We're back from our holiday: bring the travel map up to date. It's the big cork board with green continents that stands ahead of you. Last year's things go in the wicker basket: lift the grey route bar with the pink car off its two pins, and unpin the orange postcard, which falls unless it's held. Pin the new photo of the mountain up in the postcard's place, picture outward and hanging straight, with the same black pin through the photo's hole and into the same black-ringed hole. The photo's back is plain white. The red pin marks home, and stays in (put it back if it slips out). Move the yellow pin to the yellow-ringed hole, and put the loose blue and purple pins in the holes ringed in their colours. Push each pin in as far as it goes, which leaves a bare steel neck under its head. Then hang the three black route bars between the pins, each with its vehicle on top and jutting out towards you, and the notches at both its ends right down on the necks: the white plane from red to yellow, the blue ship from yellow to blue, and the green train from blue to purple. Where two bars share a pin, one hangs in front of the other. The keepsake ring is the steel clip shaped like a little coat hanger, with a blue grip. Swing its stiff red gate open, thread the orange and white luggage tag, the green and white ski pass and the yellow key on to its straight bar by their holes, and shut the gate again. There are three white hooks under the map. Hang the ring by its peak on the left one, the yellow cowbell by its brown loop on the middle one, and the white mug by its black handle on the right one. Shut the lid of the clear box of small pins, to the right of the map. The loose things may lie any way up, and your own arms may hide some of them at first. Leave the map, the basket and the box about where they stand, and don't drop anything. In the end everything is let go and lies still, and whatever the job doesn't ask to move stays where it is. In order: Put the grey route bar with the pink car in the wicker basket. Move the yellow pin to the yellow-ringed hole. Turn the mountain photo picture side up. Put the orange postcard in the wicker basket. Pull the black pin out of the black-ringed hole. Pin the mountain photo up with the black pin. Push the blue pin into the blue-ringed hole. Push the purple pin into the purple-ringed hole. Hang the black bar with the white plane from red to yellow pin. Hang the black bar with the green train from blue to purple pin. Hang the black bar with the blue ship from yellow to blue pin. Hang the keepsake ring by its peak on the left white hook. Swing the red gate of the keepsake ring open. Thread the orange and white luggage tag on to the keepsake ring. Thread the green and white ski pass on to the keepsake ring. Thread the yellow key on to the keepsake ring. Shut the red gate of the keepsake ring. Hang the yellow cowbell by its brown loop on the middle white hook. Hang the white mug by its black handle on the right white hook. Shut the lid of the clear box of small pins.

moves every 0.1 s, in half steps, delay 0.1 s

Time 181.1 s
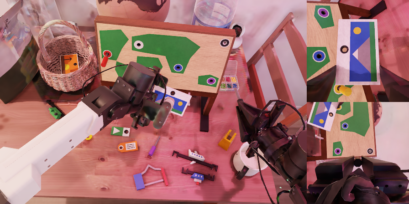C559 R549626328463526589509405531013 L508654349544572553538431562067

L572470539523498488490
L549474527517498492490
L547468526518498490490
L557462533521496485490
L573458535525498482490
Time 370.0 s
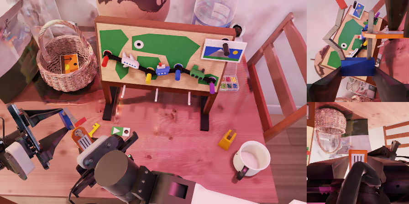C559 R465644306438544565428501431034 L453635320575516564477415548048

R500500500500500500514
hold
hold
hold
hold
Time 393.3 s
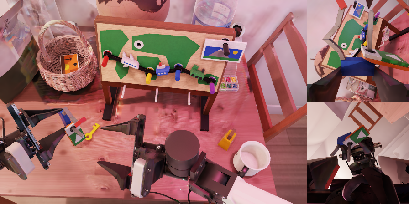C559 R474638306406515531486566426078 L453635320575516564477415548048

R510562534469522486500
R502566539467524485500
R497564540469524486500
R491562541469524486505
R488562542469524486505
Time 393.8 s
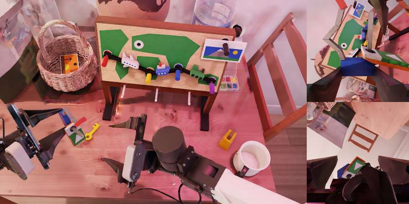C559 R475654313415535541479548415079 L453635320575516564477415548048

R495538527480516490500
R493540526480516490500
R485546533477518491500
R491542527482516491500
R491544527480516490500
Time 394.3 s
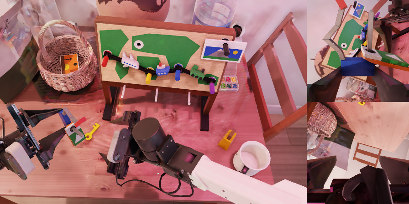C559 R472666320426550544470534411082 L453635320575516564477415548048

R482548534477518491500
R488546528480514490500
R489548526480514490500
R480550532478516489500
R484550530480516490500
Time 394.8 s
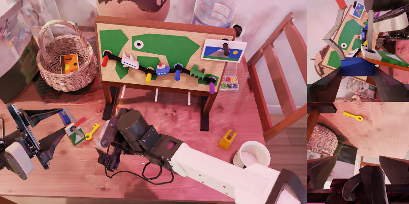C559 R469677327435562543461522410082 L453635320575516564477415548048

R485552528480516490500
R480554532480516490500
R481556531481514489500
R482560529479514488500
R480558530480516490500
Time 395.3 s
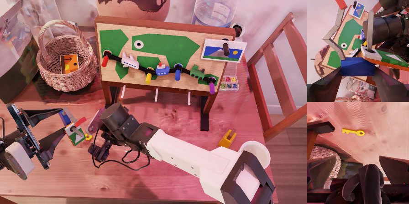C559 R463690334445574540452511413082 L453635320575516564477415548048

R483558527480514490500
R486550522485510491500
R490540517488508493500
R490534513491506495500
R494530510491504495500
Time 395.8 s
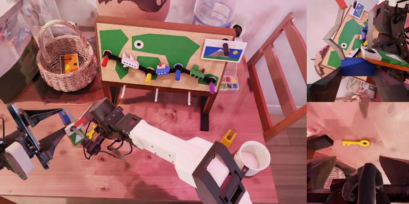C559 R459700339453581535445504417082 L453635320575516564477415548048

R498520508495504497500
R497518505
R495516504498500496500
R494518506498500496500
R495518504
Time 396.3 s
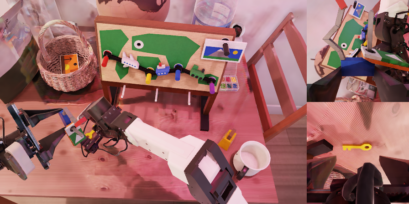C559 R458705341455583534442502418082 L453635320575516564477415548048

R497518505497502498500
R498516503
R499510502
R500506500
R501506498
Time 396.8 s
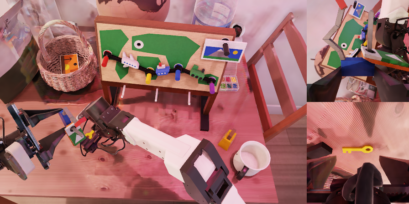C559 R457708342456584533441501419082 L453635320575516564477415548048

R501506498
R501506498
R501506498
R501506498
R501506498
R501506498
R501504498
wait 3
R497508501
R493512503
R492512505
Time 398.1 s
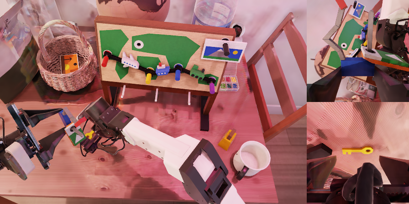C559 R457709342457584533441501419082 L453635320575516564477415548048

R493508503
R493506503
R490508505
R490508505
R491508504
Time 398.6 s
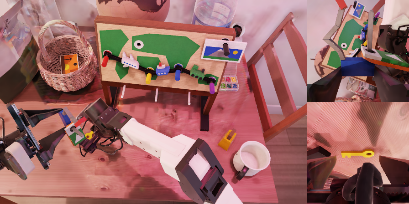C559 R455712343457584532441501419082 L453635320575516564477415548048

R490508505
R490506505
R491508504
R491508504
R491508504
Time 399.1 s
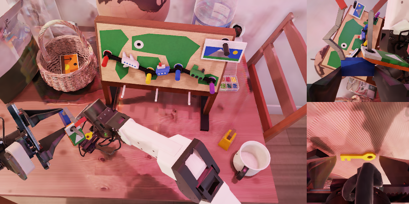C559 R454715344457584532441501419082 L453635320575516564477415548048

R491508504
R492512502
R496510500
R500500500
R500500500500500500500
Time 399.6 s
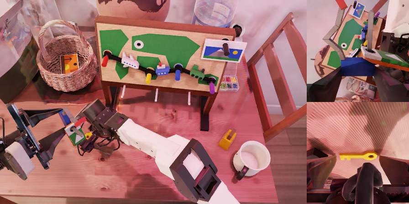C559 R453715346456583534441501419082 L453635320575516564477415548048

hold
hold
R501502498500500500460
R501502498500500500460
R500502496498500499460
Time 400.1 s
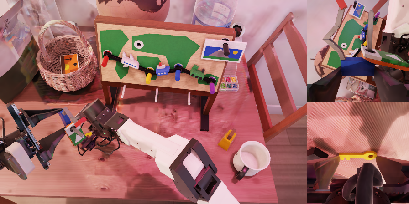C559 R452715346456583534441502419069 L453635320575516564477415548048

R500502496498500499460
R500500496498500499460
R500502496498500499460
R500502496
R500502496
R500502496
R500500496
R500500496
R500502496
R500502496
R500502496
R500500496
R500502496
R500502496
R500502496
R500500496
R500502496
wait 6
R501482498
R501462498
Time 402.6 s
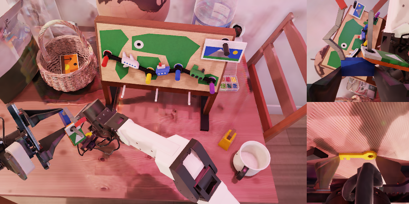C559 R453715346456583534441502419068 L453635320575516564477415548048

R500450500
R498440503
R507454488500508507490
R519472472498514508490
R528476458498520511490
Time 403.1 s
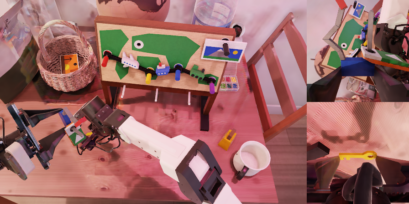C559 R455709341458585531439499421068 L453635320575516564477415548048

R530468455500524512490
R522464464502524513490
R519458465503526514490
R525458459503528514490
R526452453502528515490
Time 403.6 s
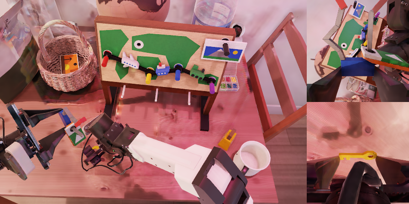C559 R463706327460585534427493432068 L453635320575516564477415548048

R514460478503520514490
R519452469505526515490
R532438447504536516490
R531418434505540522490
R526416438508542526490
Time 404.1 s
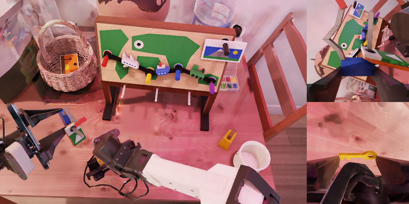C559 R470696313461582542415486449068 L453635320575516564477415548048

R528420449508542526490
R526418453508542529490
R524414461508540529490
R522416464510540530490
R520416470509538531490
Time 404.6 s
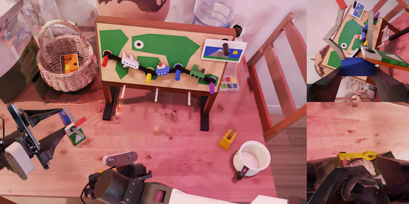C559 R474678299460573556408470474068 L453635320575516564477415548048

R518416474511538532490
R516414482511536532490
R513412487511536535490
R513412494511534535490
R511412497511534535490
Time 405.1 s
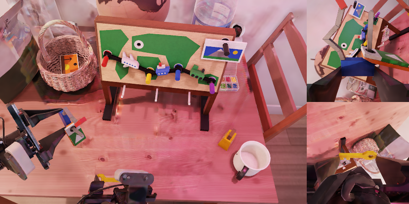C559 R475663292461561568413452493068 L453635320575516564477415548048

R510412503511534535490
R506414509514534534490
R503418518515532533490
R502420524515532530490
R501424533515532525490
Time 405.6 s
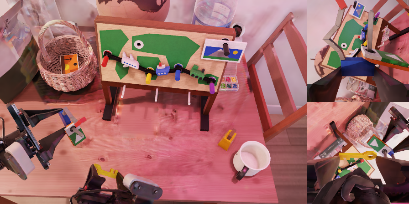C559 R474644292464546581428431507068 L453635320575516564477415548048

R502434536515530521490
R500448538512526514490
R502454536512522512490
R500474531508514507490
R500488523505508503490
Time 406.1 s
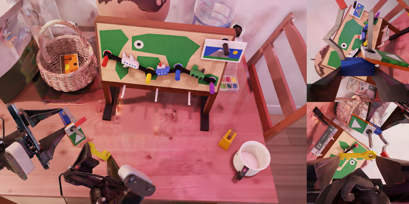C559 R472631300475534591442420514068 L453635320575516564477415548048

R497494520505506503490
R495494516503504502490
R495496516
R496496514
R496496514
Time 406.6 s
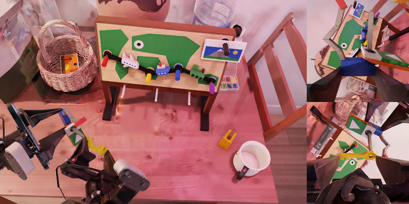C559 R470632303477533592443419515068 L453635320575516564477415548048

R498492511
R502490508
R504490505
R504490505
R504490505
R506490506
R506490506
R506490506
R506490506
R506490506
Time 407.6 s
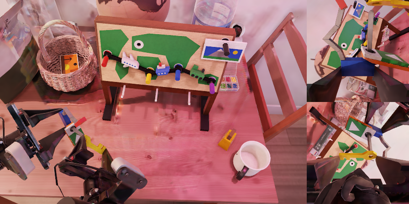C559 R469632304477533592443419515068 L453635320575516564477415548048

R505490503
R503492502
R503494502
R503494502
R503494502
R503494502
R503494502
R502494501
R502496501
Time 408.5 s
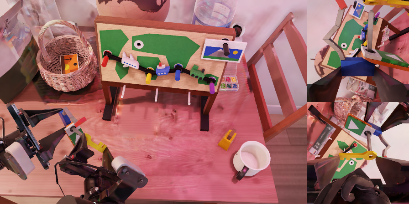C559 R469632305477532592444419514068 L453635320575516564477415548048

hold
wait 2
R502498501503502499490
R503498502
R503496502504504498490
R503498502504504498490
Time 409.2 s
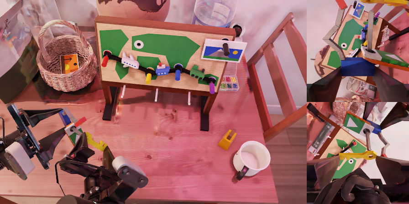C559 R470631305479531593444418514068 L453635320575516564477415548048

hold
R498504499
R497504498
R497504498
R497506498
R497506498
R497506498
R497506498
R497504498
R498504499
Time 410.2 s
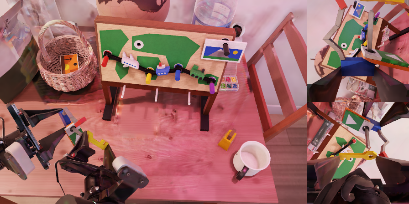C559 R470630306480529594444418514068 L453635320575516564477415548048

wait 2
R496504502
R493506503
R490508505
R489508510
R493506508
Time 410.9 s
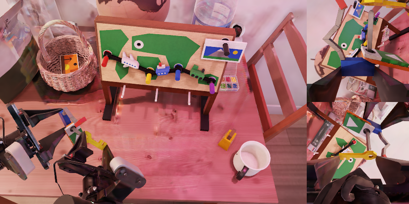C559 R469631306481529594443419514068 L453635320575516564477415548048

R491504506
R489508507
R489508507
R489506507
R489506510
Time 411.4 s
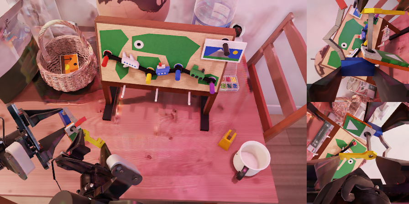C559 R468633308481529594443419514068 L453635320575516564477415548048

R491504506
R491504506
R490506508
R490506508
R490506508
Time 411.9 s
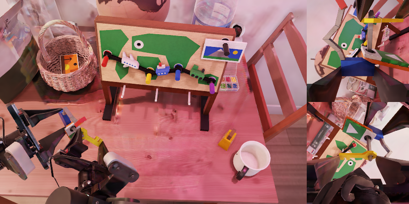C559 R466634309481529594443419514068 L453635320575516564477415548048

R488506509
R490504505
R491504506
R490506508
R490504508
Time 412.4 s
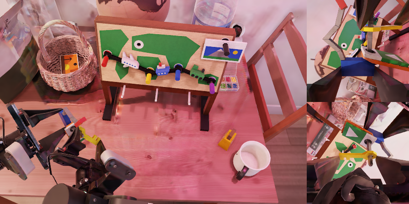C559 R465635311481529594443419514068 L453635320575516564477415548048

R493502503
R496500502
R497500501
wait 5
R497500501500500500516
R497500501500500500516
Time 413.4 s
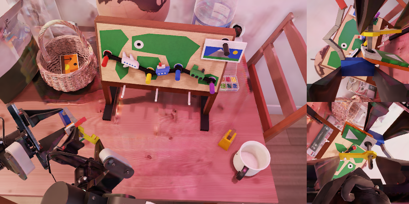C559 R464636311481529594443419514068 L453635320575516564477415548048

R499498502500500500513
hold
hold
hold
hold
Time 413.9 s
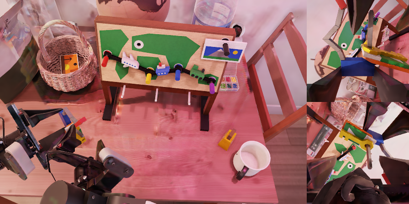C559 R463635312481529594443419514082 L453635320575516564477415548048

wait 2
R503498480
R508492463
R512488453
R516482454
R517480457498502503500
R516480458495500504500
